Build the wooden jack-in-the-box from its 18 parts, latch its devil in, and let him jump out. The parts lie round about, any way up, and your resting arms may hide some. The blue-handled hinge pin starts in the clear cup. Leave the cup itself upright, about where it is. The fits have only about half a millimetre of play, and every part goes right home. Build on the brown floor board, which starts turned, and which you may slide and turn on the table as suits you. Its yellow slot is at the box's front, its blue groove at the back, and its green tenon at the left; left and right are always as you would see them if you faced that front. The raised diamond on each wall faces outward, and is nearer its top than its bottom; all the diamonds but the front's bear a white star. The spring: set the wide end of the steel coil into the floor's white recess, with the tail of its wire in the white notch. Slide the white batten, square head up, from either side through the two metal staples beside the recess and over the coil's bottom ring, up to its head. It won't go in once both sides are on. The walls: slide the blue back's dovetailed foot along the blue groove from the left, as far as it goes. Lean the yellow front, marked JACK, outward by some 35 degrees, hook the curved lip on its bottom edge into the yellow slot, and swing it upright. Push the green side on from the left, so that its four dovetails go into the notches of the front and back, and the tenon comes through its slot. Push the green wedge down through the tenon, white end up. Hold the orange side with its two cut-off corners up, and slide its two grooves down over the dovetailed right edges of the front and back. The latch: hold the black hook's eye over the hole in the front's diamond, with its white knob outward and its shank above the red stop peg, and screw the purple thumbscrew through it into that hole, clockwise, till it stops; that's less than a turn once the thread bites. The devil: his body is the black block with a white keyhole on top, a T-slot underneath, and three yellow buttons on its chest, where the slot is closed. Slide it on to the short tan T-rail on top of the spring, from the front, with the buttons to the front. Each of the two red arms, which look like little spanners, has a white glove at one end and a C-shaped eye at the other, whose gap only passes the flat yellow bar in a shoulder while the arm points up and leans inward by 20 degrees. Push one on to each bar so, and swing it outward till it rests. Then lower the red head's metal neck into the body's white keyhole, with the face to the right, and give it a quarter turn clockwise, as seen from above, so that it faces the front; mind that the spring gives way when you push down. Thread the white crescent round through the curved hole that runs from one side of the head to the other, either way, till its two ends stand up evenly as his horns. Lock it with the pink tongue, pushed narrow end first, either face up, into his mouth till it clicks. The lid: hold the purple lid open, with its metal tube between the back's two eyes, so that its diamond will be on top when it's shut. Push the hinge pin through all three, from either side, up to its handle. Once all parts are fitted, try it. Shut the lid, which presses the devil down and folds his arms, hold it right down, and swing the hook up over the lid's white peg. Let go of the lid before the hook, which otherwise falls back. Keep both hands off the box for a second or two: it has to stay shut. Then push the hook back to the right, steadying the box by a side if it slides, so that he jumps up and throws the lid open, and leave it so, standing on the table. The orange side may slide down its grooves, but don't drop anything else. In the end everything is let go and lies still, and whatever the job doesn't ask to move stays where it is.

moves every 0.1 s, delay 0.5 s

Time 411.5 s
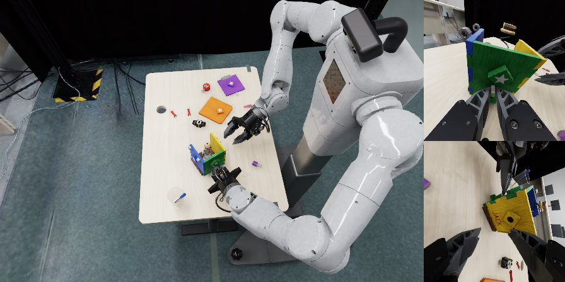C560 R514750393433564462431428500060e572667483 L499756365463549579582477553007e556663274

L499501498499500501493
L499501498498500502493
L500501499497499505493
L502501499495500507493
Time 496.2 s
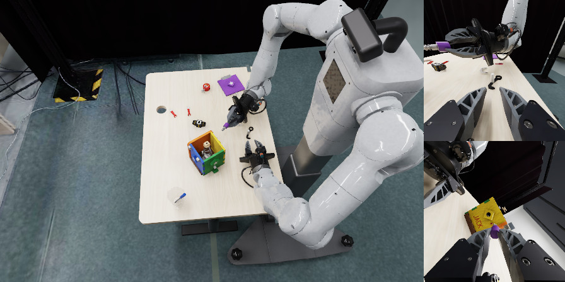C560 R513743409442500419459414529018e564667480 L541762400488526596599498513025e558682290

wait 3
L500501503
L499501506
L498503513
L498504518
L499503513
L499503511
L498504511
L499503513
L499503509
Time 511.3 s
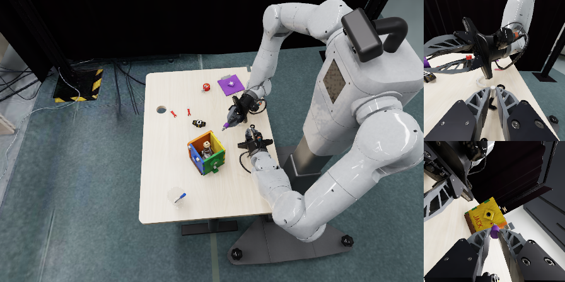C560 R513743409442500419459414529018e564667480 L540756413490532594599498511009e554681294

hold
hold
hold
hold
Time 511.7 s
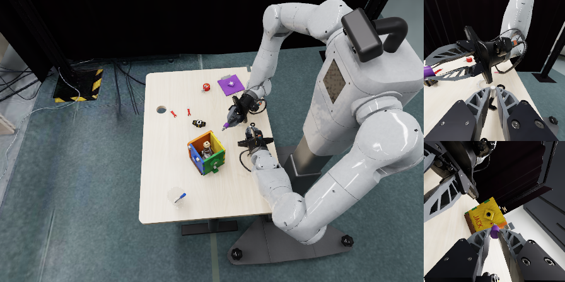C560 R513743409442500419459414529018e564667480 L540754413490532594599498511009e553679292

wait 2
L498497493498500502492
L495495486496501503492
L492491477493502506492
L490488471491502508492
L491489475492501506492
L492490479490503508492
L491490479486504510492
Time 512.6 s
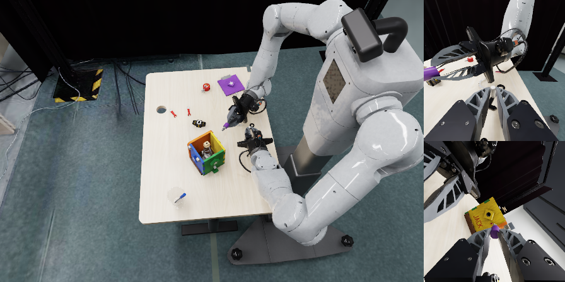C560 R513743409442500419459414529018e564667480 L539753411489533594599500511009e553677291

L490490485485504511492
L493492493486505511492
L495494497486506511492
L495495498485506511492
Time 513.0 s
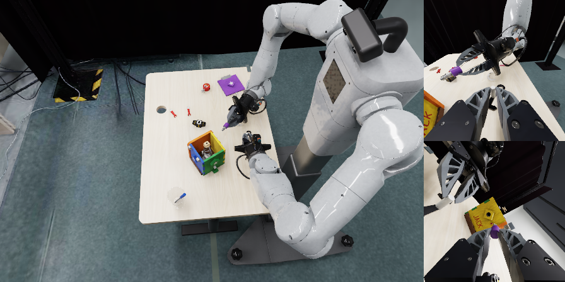C560 R513743409442500419459414529018e564667480 L535750400488544589599511508009e552669283

L495494499485507510492
L496494499485507509492
L495495498485507509492
L495495498484508509492
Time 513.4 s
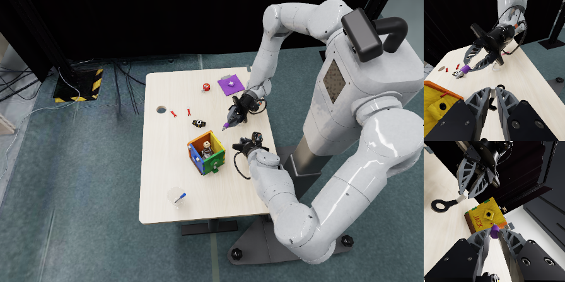C560 R513743409442500419459414529018e564667480 L530748394484560578596527498009e549661280

L494495498484509508492
L494495499485509508492
L494496498484508508492
L495496498484509507492
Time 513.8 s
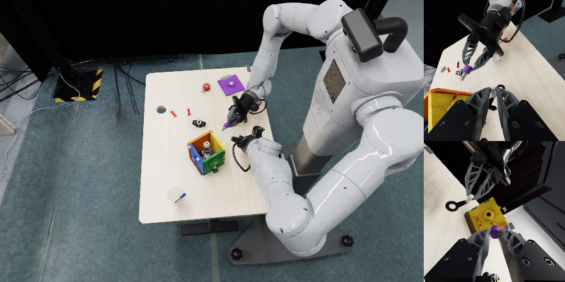C560 R513743409442500419459414529018e564667480 L528746392481575564591538483009e543655284

L494496498484509506492
L491496496483509506492
L492496496483509506492
L491496496484510506492
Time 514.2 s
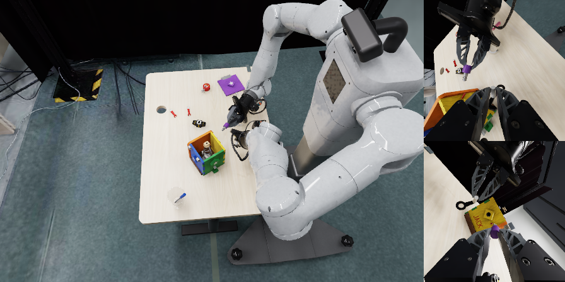C560 R513743409442500419459414529018e564667480 L525745391478585547583542464009e536648292

L491496497483510505492e491468545
L489496498483509504492e495467549
L484493504483510504492
L480491509483509504492
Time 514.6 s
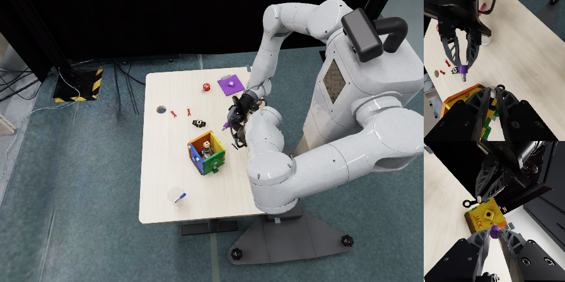C560 R513743409442500419459414529018e564667480 L523744389475593528574537444009e529640305

L485493509490505503492
L487495509494504502492
L489497508494504501492
L487496509494504502492
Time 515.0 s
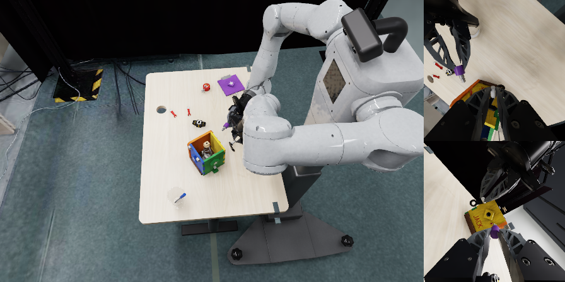C560 R513743409442500419459414529018e564667480 L520742388473596509564524427009e527629322

L490498507495503501492
L493498505496502501492
L494500502497501501492
L494502501e499508499
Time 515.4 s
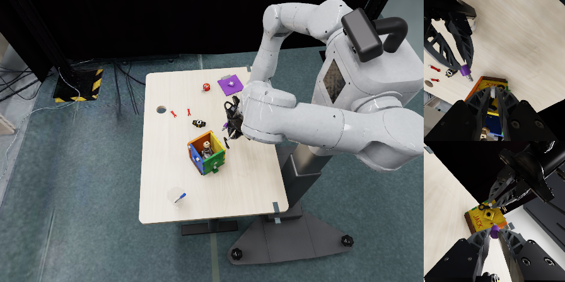C560 R513743409442500419459414529018e564667480 L515740391471596497557515419009e528623336

L494503501498501501492e498511497
L497504501
L499503502
L499504500
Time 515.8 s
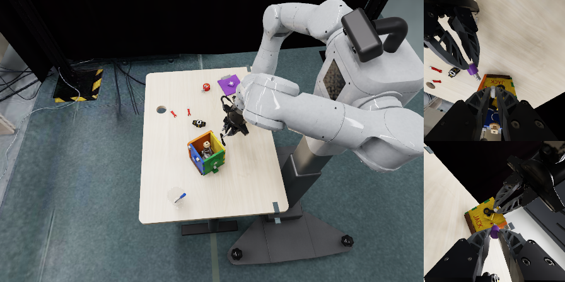C560 R513743409442500419459414529018e564667480 L512739394470595492554510417009e530621343

L499505499
L500504499
Le498506496
Le498505496
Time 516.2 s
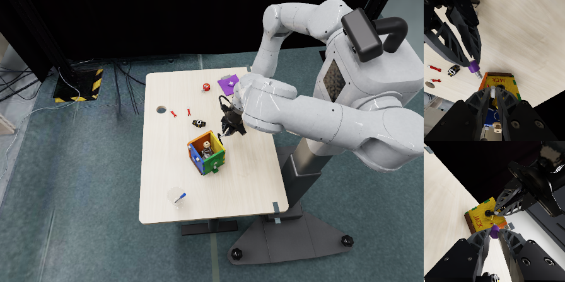C560 R513743409442500419459414529018e564667480 L509740394469595490554509416009e529624343

hold
hold
hold
R502501497500502499490
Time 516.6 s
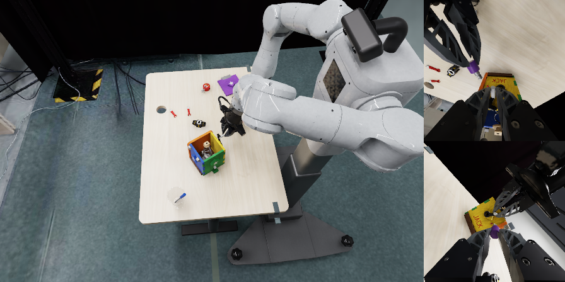C560 R513743409442500419459414529018e564667480 L509741394469595490553509416009e529625343

R503502495501504499490
R507502489501509499490
R509503485501514499490
R514504479500516498490
R514503478499515499490
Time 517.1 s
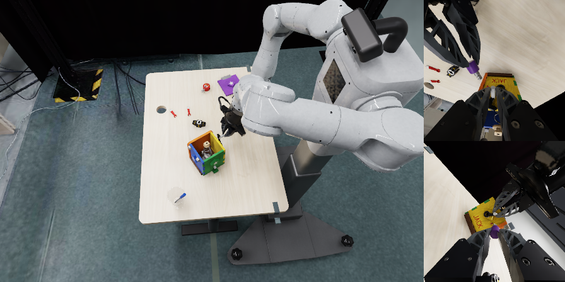C560 R513743409442501419459414529018e565667480 L509741394469595490553509416009e529626342

R511501483498510500490
R507501486498508500490
R503502488498508501490
R503501487498506501490
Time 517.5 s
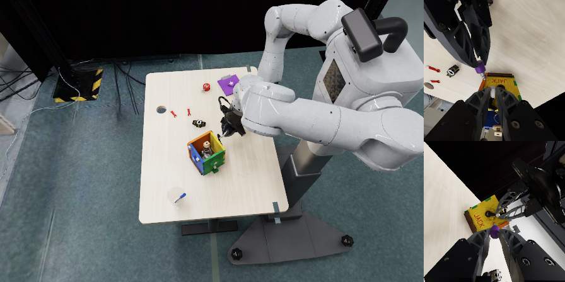C560 R515745405429503429463413533018e566669480 L509741394469595490553509416009e529626342

R499502491499504500490e510510495
R496501494e510506498
R496500496
R497500496500501501490
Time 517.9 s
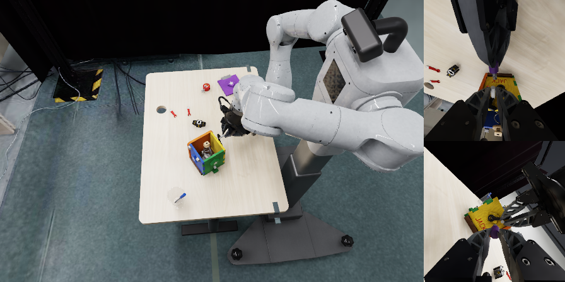C560 R518745399419502441469413539018e569675476 L509741394469595490553509416009e529626342

R497500496
R497500497
R496500497
R496500498
